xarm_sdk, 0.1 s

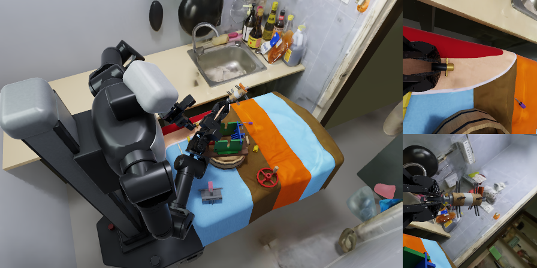R 445 119 276, 83 53 19, 51 -57 -64, 11. L 316 233 23, 52 5 -85, 9 -100 -1, 18. Camera 32 -555 1146, 23 53 -82, 92 -40 0
right.set_servo_cartesian([445.5, 118.7, 275.8, -73.2, -48.1, -70.2])
right.set_gripper_position(101)
left.set_servo_cartesian([315.7, 232.8, 23.5, -179.6, -31.7, 4.9])
left.set_gripper_position(163)

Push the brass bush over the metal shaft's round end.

right.set_servo_cartesian([443.7, 115.9, 274.7, -75.2, -48.7, -66.8])
right.set_gripper_position(0)
left.set_servo_cartesian([315.0, 233.6, 28.7, -179.6, -31.7, 4.9])
left.set_gripper_position(0)
